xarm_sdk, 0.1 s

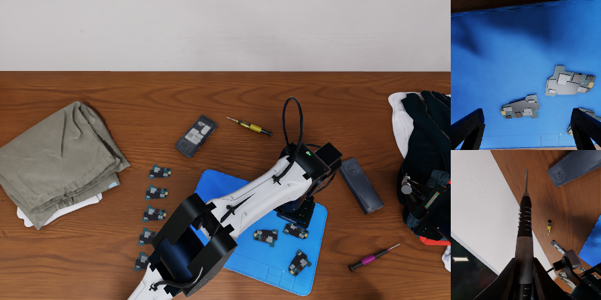R 274 -319 234, 82 22 -54, -57 42 -70, 15. L 272 -92 67, -3 4 -100, -41 -91 -2, 75. Camera 23 35 837, 48 1 -88, 1 -100 0
right.set_servo_cartesian([274.1, -319.2, 234.1, -127.3, 27.7, -94.6])
right.set_gripper_position(133)
left.set_servo_cartesian([272.1, -92.0, 66.6, -178.7, 2.3, -24.1])
left.set_gripper_position(671)

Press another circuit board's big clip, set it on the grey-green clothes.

right.set_servo_cartesian([273.9, -319.1, 234.2, -127.3, 27.7, -94.5])
right.set_gripper_position(0)
left.set_servo_cartesian([255.7, -129.9, 54.7, -179.2, 1.3, -25.5])
left.set_gripper_position(676)
